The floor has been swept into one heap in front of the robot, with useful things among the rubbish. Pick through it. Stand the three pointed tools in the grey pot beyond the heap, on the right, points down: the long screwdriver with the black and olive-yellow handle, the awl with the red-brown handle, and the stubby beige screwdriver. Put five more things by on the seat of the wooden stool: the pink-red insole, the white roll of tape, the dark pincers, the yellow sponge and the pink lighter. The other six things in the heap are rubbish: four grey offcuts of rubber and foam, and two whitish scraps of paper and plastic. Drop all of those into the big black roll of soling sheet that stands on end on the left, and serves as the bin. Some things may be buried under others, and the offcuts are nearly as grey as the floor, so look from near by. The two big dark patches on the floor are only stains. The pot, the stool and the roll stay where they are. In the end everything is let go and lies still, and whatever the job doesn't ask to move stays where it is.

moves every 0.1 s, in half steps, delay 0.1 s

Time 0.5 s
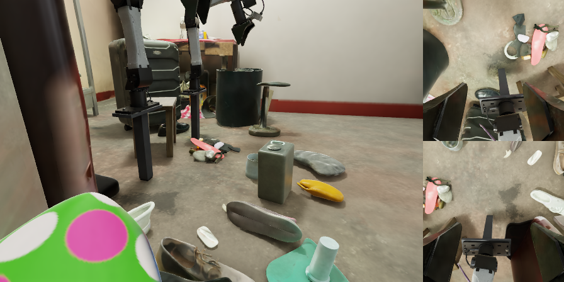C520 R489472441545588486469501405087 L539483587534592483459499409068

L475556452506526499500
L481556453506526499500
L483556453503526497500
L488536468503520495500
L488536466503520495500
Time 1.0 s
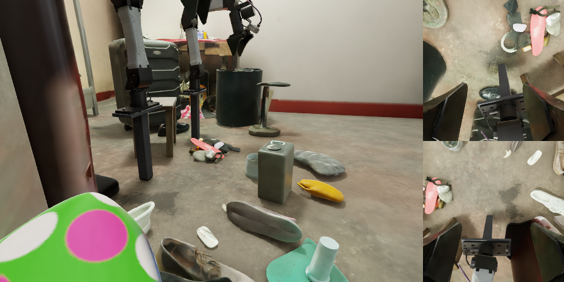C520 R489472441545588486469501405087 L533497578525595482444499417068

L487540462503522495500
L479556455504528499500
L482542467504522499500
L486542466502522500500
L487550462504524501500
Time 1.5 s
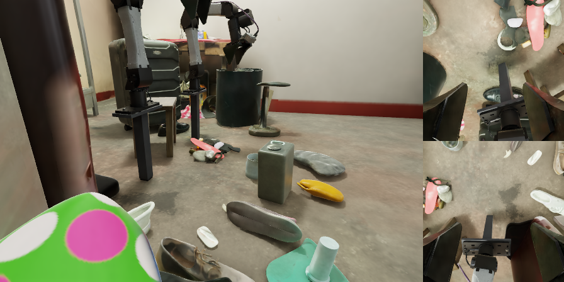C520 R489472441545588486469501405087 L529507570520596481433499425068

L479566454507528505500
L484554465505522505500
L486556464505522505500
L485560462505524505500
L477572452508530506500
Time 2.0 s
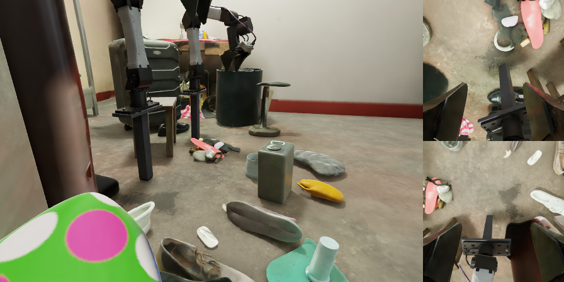C520 R489472441545588486469501405087 L525517563515597481424499435068

L480558466506524507500
L482558467505522505500
L481560463503524505500
L473574455506528509500
L476560469506522507500
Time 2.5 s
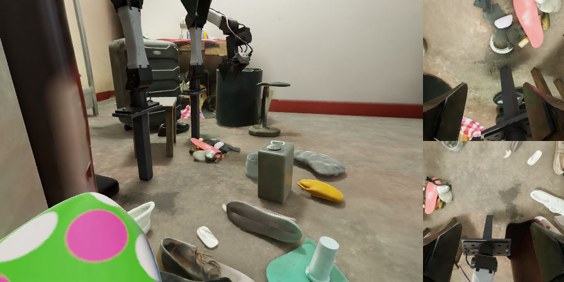C520 R489472441545588486469501405087 L521528555508598483416498446068

L478558468504522507500
L475560463504524507500
L469574454505530511500
L470562468505524511500
L472560467505524511500
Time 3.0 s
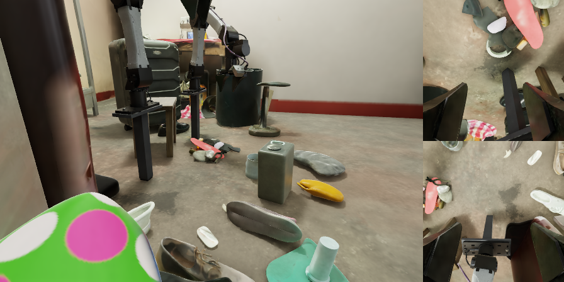C520 R489472441545588486469501405087 L518541547502599487409497458068

L471560462505526511500
L464572453506532515500
L472552459503526512500
L480544449498526511500
L484542440498526509500
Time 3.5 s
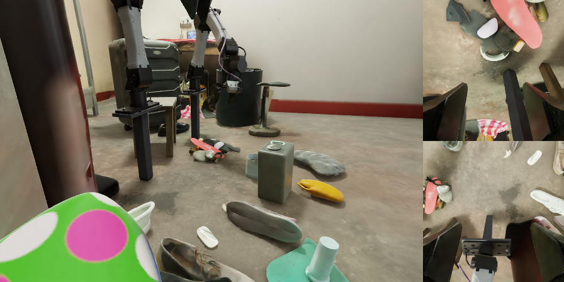C520 R489472441545588486469501405087 L513554542495600493405493471068

L478556431501532512500
L474546451501526512500
L472548457503526512500
L474550457503528512500
L470564443503532514500
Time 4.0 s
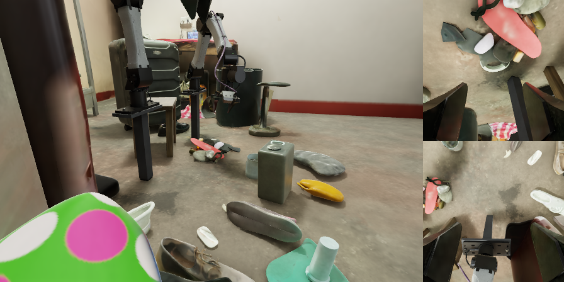C520 R489472441545588486469501405087 L510564533491599495402490485068

L470550460503526514500
L468552466503524514500
L466556469505524513500
L467566463505526513500
L466558475505524513500
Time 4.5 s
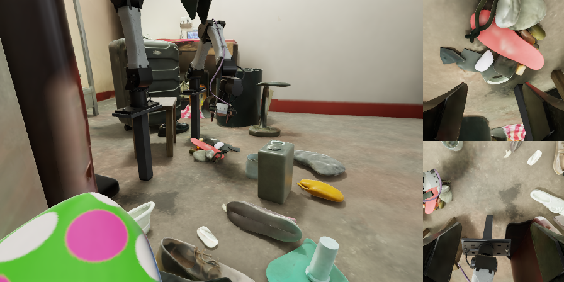C520 R489472441545588486469501405087 L508574525487599499401487497068

L467550489505518513500
L474540494503512512500
L478540493502510510500
L476538495502510510500
L475534498502510508500
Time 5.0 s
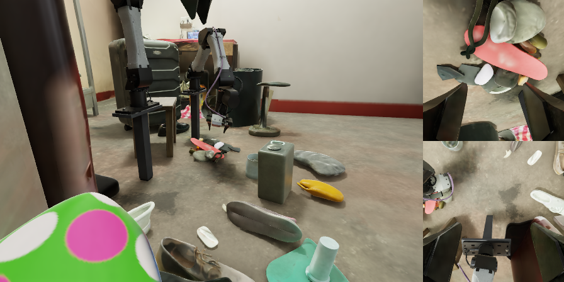C520 R489472441545588486469501405087 L504586522484599502402484505068

L477528497502508508500
L479524497502508508500
L479524499504508509500
L480524501504508509500
L478522501504506509500
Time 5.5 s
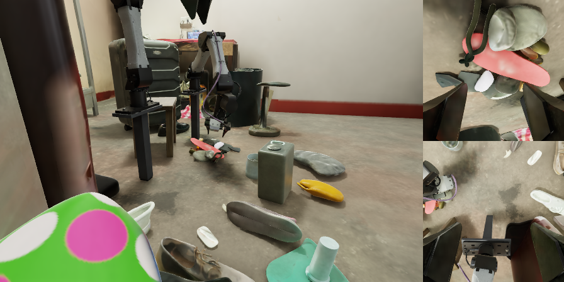C520 R489472441545588486469501405087 L503590521484599502402483508068

L478518503504506509500
L480512503504506507500
L482508504502506508500
L482506504502504508500
L483506506504504509500
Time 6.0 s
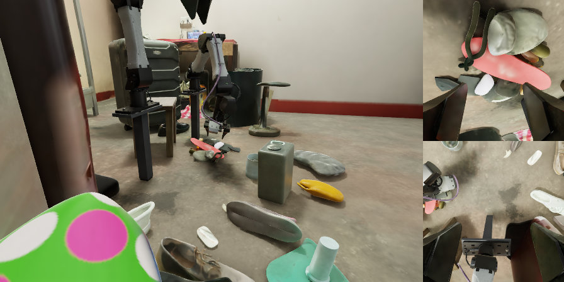C520 R489472441545588486469501405087 L502592520483599502402483509068

L481504508504504509500
L484504510506504507500
L486502511506504507500
L490500510505502505500
L494498510505502503500
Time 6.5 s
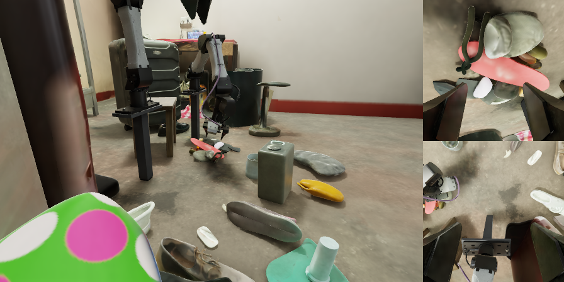C520 R489472441545588486469501405087 L501593520481598502402481510068

L498498509
L499498506
hold
hold
hold
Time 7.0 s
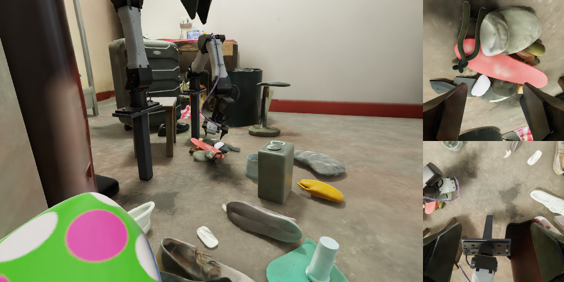C520 R489472441545588486469501405087 L500593521480598504403479511068

hold
L496530499500498500493
L489558498500498500493
L489556498
L488562492
L491560479491498496500
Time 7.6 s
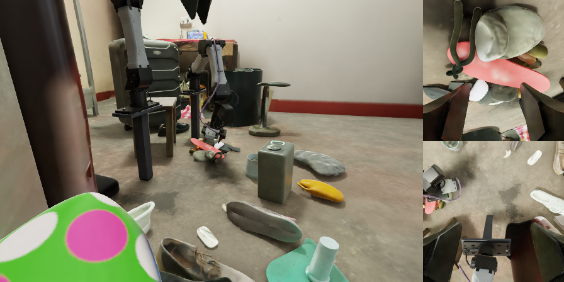C520 R489472441545588486469501405087 L498600524478597509403477511062

L496560472488496494500
L495560477491496496500
L499538478491494496500
L503520477491494496500
L505506476491494496500
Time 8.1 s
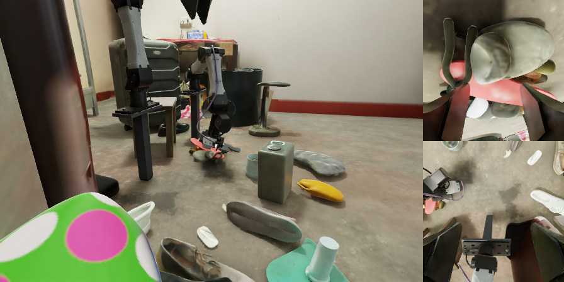C520 R489472441545588486469501405087 L496609524478597509403477512062

L505504478491494496500
L505504478491494496500
L504502481491494496500
L503510485493496497500
L498516492
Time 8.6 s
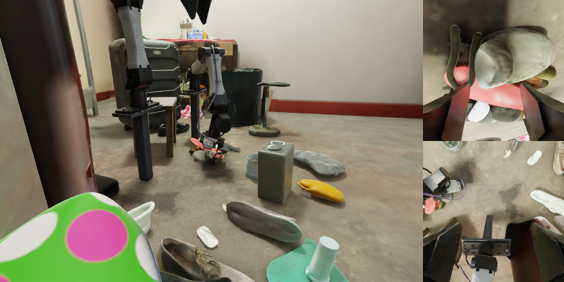C520 R489472441545588486469501405087 L496610522479598506403479511062

L496522499
L492528502
L492530502
L494528499
L497520497
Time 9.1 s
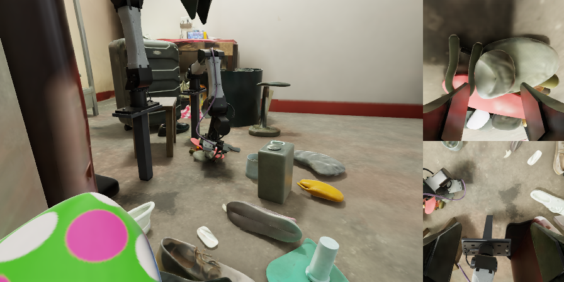C520 R489472441545588486469501405087 L495614522480598505403479511062

L499510496
L500508498498500500460
L500508500500500500460
L498506500500500500460
L498506502500500500460
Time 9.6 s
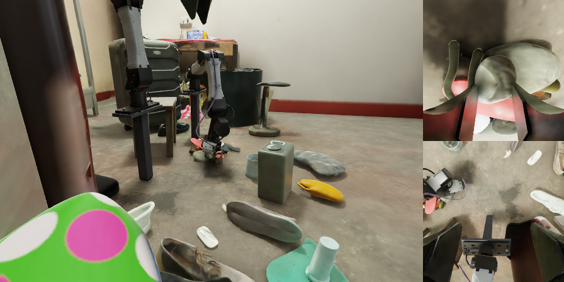C520 R489472441545588486469501405087 L495615521480598504403480511040

L498504502500500500460
L498504502500500500460
L498492502
L498480502
L498458502
L498438502
L498410502
L502384498
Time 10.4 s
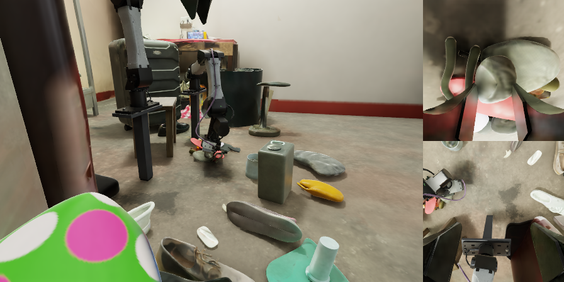C520 R489472441545588486469501405087 L495614522480598505403479510040

L504360491
L504348491
L500384500
L497424513507500503490
L493458524509500504490
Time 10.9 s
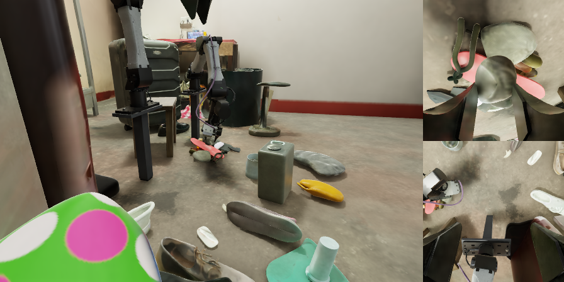C520 R489472441545588486469501405087 L496596518481598500402481511040

L492468528511500504490
L495470522507500503490
L496470517507500503490
L497472513
L500474500
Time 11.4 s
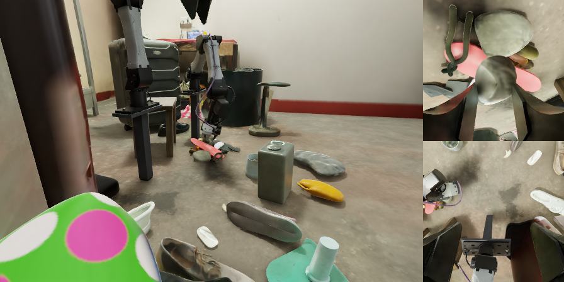C520 R489472441545588486469501405087 L495594521480598505403479510040

L503480495
L501490496
hold
L501504504
L500504502
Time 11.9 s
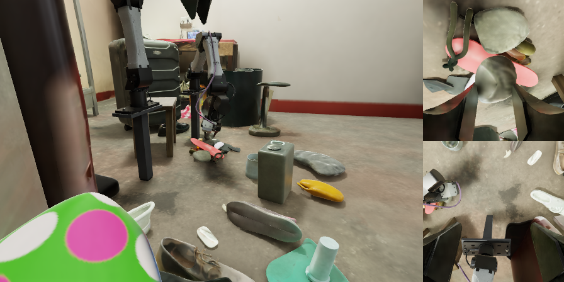C520 R489472441545588486469501405087 L495591521480598505403479511040

L500504502
L500504502
L500504502
L500504502
L500504500
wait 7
L506474509500498498490
L510446518500494498490
L523418546501488496490
L537394561500482492490
L548390583500474490490
L550400601503470487490
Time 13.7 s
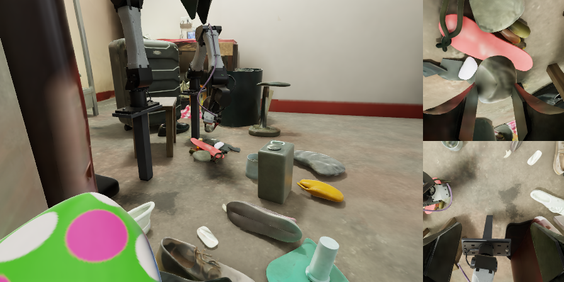C520 R489472441545588486469501405087 L496580529479598504402479506040

L540422604507474486490
L534438595509478488490
L530448585508480488490
L524462560506486490490
L525462564506484488490
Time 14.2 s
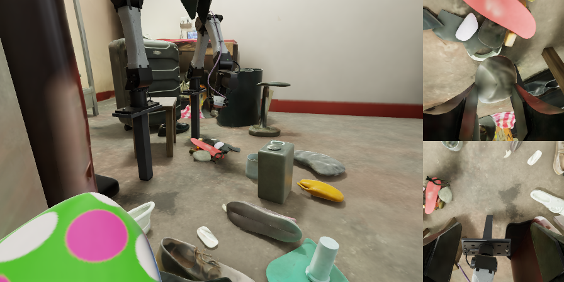C520 R489472441545588486469501405087 L502567547482598503402483490040

L526462568506484488490
L526456584506482488490
L525462564506486488490
L525462566506488488490
L525464572506488488490
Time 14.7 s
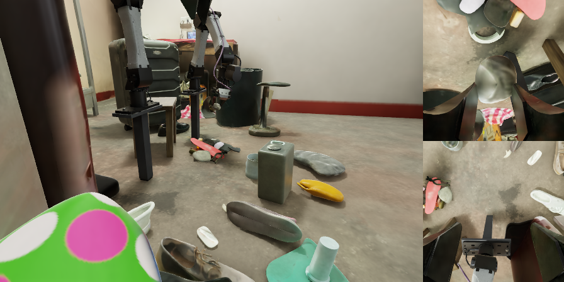C520 R489472441545588486469501405087 L504561558485599502403486479040

L525458591508486488490
L522464571506490490490
L522464569506494490490
L523462575508494490490
L523456591508490490490
